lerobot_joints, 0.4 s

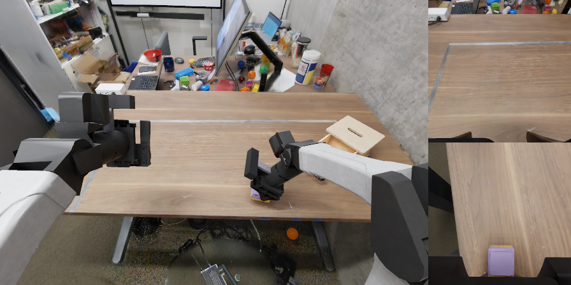R joints 14 109 73 -42 -25 -62, 354 -124 33, 9 46 -88, 98 -20 0, 28. L joints -1 71 73 -40 -1 0, 340 247 246, 78 0 -63, -1 -100 -1, 74. Camera 17 39 642, 69 1 -73, 1 -100 0
{"right_j1.pos": 14.0, "right_j2.pos": 108.9, "right_j3.pos": 73.5, "right_j4.pos": -41.8, "right_j5.pos": -25.2, "right_j6.pos": -61.8, "right_grip.pos": 38, "left_j1.pos": -0.8, "left_j2.pos": 71.4, "left_j3.pos": 72.5, "left_j4.pos": -40.3, "left_j5.pos": -0.6, "left_j6.pos": 0.3, "left_grip.pos": 100}

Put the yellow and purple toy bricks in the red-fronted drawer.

{"right_j1.pos": 11.4, "right_j2.pos": 101.9, "right_j3.pos": 76.4, "right_j4.pos": -45.5, "right_j5.pos": -21.0, "right_j6.pos": -44.9, "right_grip.pos": 0, "left_j1.pos": -0.8, "left_j2.pos": 71.4, "left_j3.pos": 72.5, "left_j4.pos": -40.3, "left_j5.pos": -0.6, "left_j6.pos": 0.3, "left_grip.pos": 100}
